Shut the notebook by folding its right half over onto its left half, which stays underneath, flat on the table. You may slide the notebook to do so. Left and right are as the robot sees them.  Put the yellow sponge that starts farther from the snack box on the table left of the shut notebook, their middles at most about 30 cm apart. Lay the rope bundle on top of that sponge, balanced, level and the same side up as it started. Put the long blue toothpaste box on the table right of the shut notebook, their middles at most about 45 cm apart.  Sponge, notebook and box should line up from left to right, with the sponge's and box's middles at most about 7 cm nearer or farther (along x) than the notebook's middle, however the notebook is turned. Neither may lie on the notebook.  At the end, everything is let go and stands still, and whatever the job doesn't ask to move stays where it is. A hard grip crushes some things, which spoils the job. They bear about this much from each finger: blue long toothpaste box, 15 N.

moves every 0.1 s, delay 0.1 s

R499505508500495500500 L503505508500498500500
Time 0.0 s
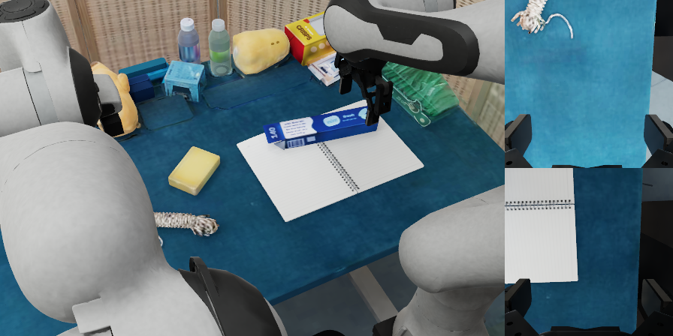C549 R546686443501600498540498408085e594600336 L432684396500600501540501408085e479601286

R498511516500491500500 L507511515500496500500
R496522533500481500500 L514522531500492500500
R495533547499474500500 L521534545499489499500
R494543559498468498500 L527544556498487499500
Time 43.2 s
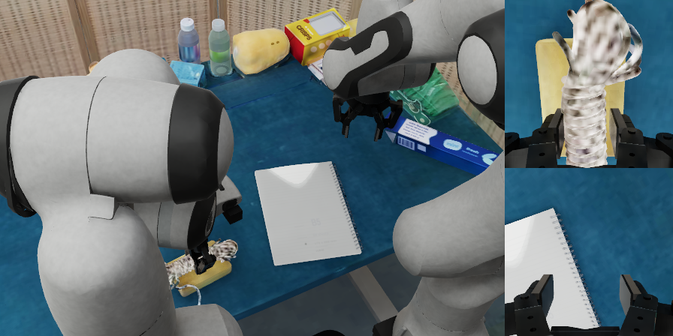C549 R555722462500600500598500482052e577593367 L471750403497600499551501414033e467595338

L502509510501498498490
L502506512501498498490
L502505512501498498490
L502505511501498498490
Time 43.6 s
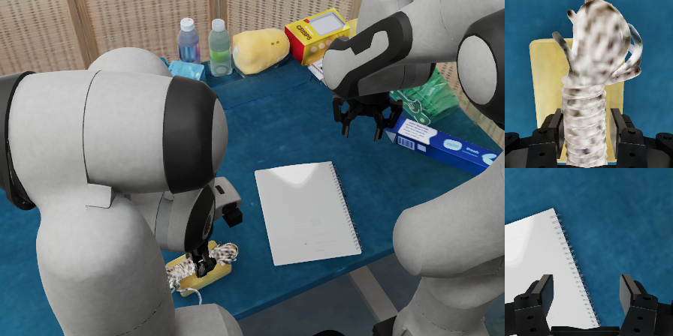C549 R555722462500600500598500482052e577593367 L471752403498600499551500414033e466596341

L502506510501498498490
L502506510501498498490
L502506510501498498490
L502506510501498498490
L502506510501497498490
L503506509501498498490
L503505506
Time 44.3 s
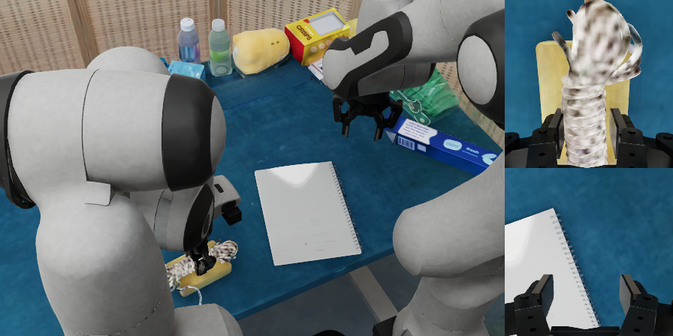C549 R555722462500600500598500482052e577593367 L471752404499600500552501415033e465596342

L504504504
L503502503
L502501503
L502501504
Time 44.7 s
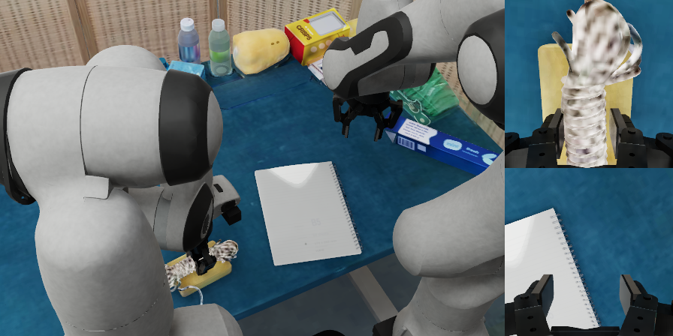C549 R555722462500600500598500482052e577593367 L471753405499600500553500415033e464596344

L502501504
L502501503
L502501503
L502501503
L502501503
L502501503
L502502503
L502502502
L502502501
L502501500
L502500500
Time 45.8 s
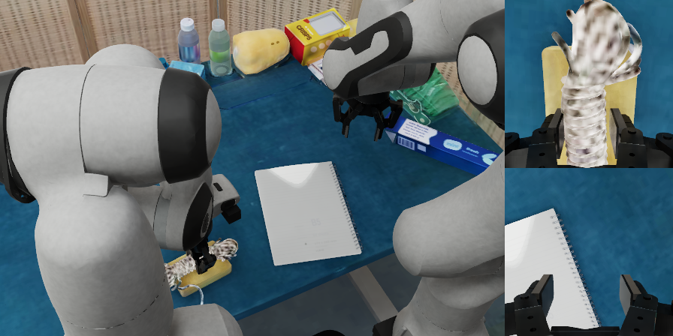C549 R555721462500600500598500482052e577593367 L471753405500600500553500415033e464597345

L502500500
L502500500
L502500500500500500537
L502499500500500500537
L502499500500500500537
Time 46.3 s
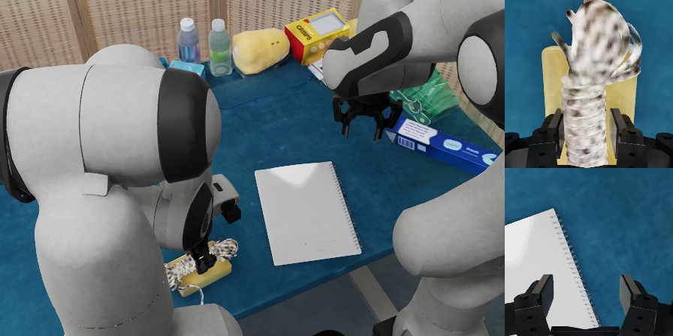C549 R555721462500600500598500482052e577593367 L471753405500600500553500415038e464597345

L502499500500500500527
L502489500500500500515
L502479499
L502458499
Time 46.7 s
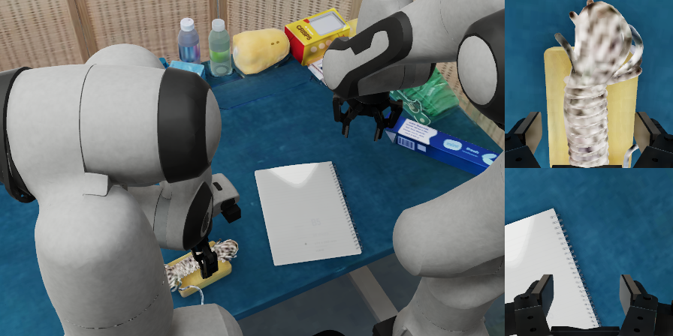C549 R555721462500600500598500482052e577593367 L471753406500600500554500416070e465596343

L501438497
L500420496
L501409494502502503500
L501411492502502502500
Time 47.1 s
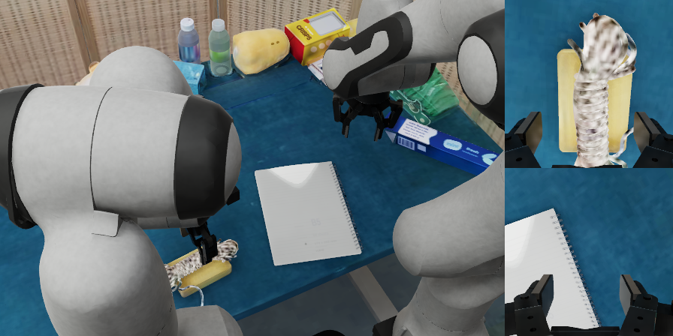C549 R555721462500600500598500482052e577593367 L471744407502600498555497416069e469594334

L501417490
L502453489
L503488489
L505507489
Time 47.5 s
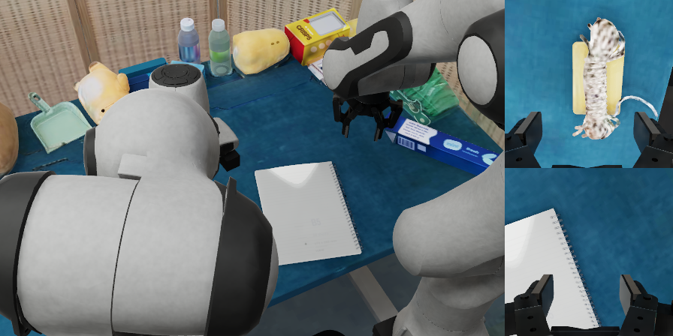C549 R555721462500600500598500482052e577593367 L470719408498600500554502416069e476594308

L506513488499502497500
L506510491499502497500
L506506494500502497500
L507504495500502497500
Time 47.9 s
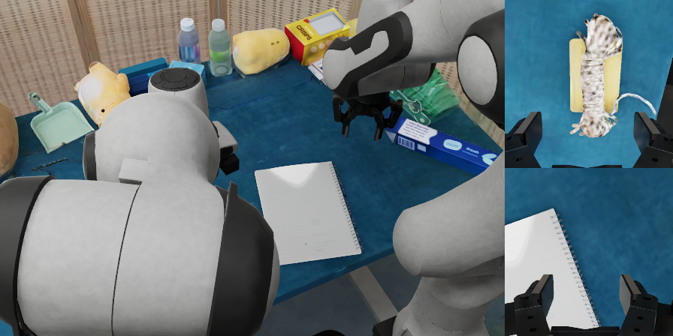C549 R555721462500600500598500482052e577593367 L470721407498600500554501416069e476594307

L506503495500501497500
L506503495
L506503495
L506503495
L506503495
L505503495
L504502496
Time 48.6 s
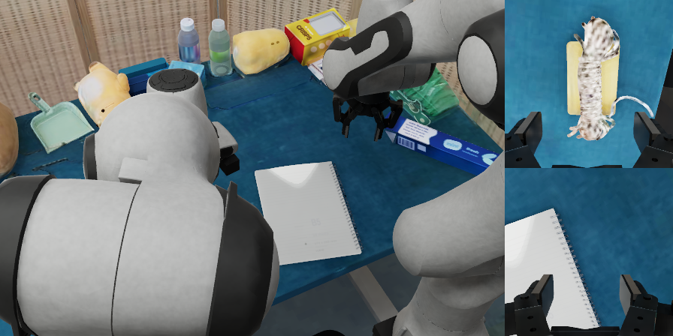C549 R555721462500600500598500482052e577593367 L471721406500600499554500416069e476594308

L502501498
hold
hold
hold
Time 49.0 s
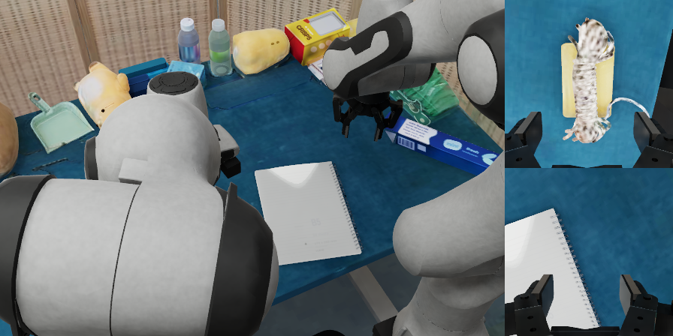C549 R555721462500600500598500482052e577593367 L472722405500600499554499416069e476594307

hold
hold
hold
hold
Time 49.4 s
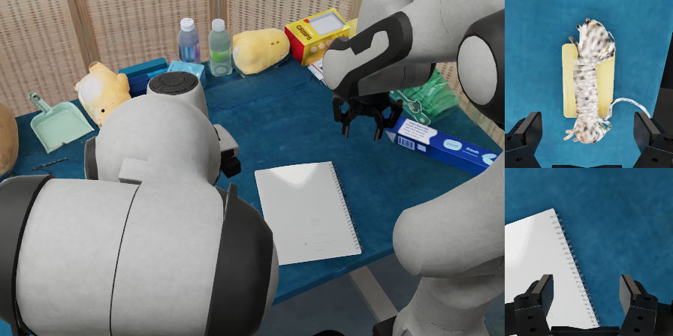C549 R555721462500600500598500482052e577593367 L472722406500600499554499416069e476594307

hold
hold
hold
hold
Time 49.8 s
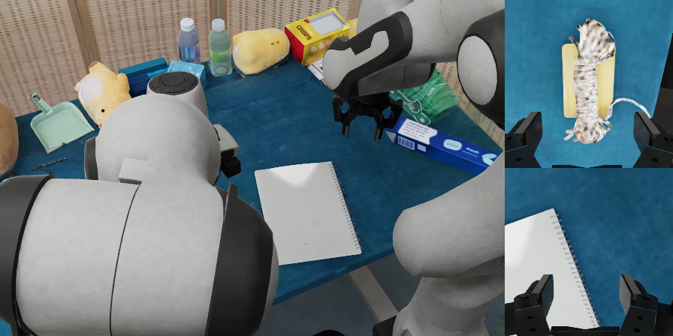C549 R555721462500600500598500482052e577593367 L472722406500600499554499416069e476594307

hold
hold
hold
hold
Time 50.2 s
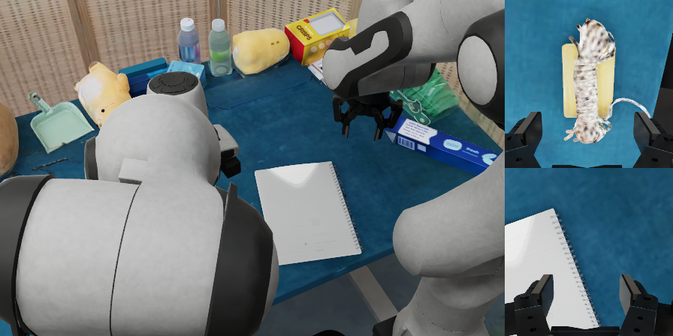C549 R555721462500600500598500482052e577593367 L472722406500600499554499416069e476594307

done
